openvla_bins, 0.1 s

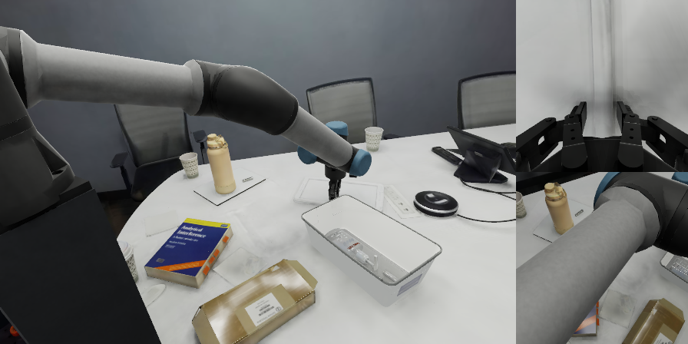R 292 107 1076, 11 88 46, -39 46 -80, 37. Camera 645, -11 -88 -46

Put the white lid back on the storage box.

128 129 128 128 128 128 112
